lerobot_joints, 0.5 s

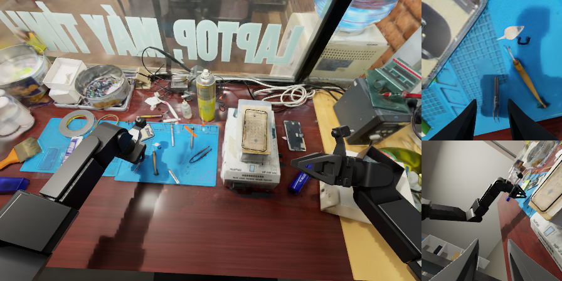R joints 6 35 15 -84 -117 49 70, 392 -187 211, 11 99 6, 50 0 -87, 35. L joints 10 -28 -21 83 29 -6 -78, 489 281 38, 9 -3 -100, -36 -93 -1, 37. Torso joints 20. Base. Camera 218 24 630, 49 0 -87, 1 -100 0
{"right_j1.pos": 5.7, "right_j2.pos": 34.7, "right_j3.pos": 14.6, "right_j4.pos": -83.7, "right_j5.pos": -116.9, "right_j6.pos": 48.5, "right_j7.pos": 70.3, "right_grip.pos": 35, "left_j1.pos": 10.5, "left_j2.pos": -28.4, "left_j3.pos": -21.1, "left_j4.pos": 82.7, "left_j5.pos": 29.3, "left_j6.pos": -6.3, "left_j7.pos": -78.1, "left_grip.pos": 37, "t1.pos": 20.0, "forward.pos": 0.0, "left.pos": 0.0, "turn_left.pos": 0.0}

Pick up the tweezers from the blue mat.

{"right_j1.pos": 5.3, "right_j2.pos": 36.0, "right_j3.pos": 16.4, "right_j4.pos": -83.6, "right_j5.pos": -116.9, "right_j6.pos": 49.3, "right_j7.pos": 68.6, "right_grip.pos": 35, "left_j1.pos": 12.2, "left_j2.pos": -28.1, "left_j3.pos": -25.1, "left_j4.pos": 78.2, "left_j5.pos": 30.3, "left_j6.pos": -5.3, "left_j7.pos": -74.4, "left_grip.pos": 37, "t1.pos": 20.0, "forward.pos": 0.0, "left.pos": 0.0, "turn_left.pos": 0.0}
